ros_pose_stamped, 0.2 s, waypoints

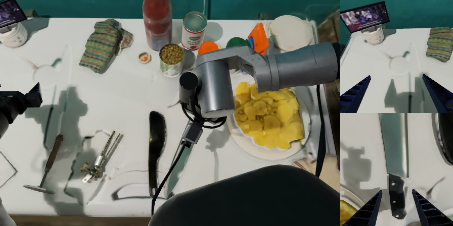R 343 -135 29, 1 0 -100, 69 73 1, 61. L 542 330 131, 80 -20 -57, -26 -97 -3, 103. Camera 153 19 788, 28 -9 -96, -30 -96 0
right_pose: {position: {x: 0.3430, y: -0.1352, z: 0.0291}, orientation: {x: 0.370, y: 0.929, z: 0.003, w: 0.002}}
right_gripper: {position: 0.0606}
left_pose: {position: {x: 0.5423, y: 0.3304, z: 0.1309}, orientation: {x: 0.878, y: -0.121, z: 0.461, w: 0.048}}
left_gripper: {position: 0.1034}

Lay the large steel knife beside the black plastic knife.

right_pose: {position: {x: 0.3411, y: -0.1346, z: 0.0151}, orientation: {x: 0.370, y: 0.929, z: 0.002, w: 0.000}}
right_gripper: {position: 0.0615}
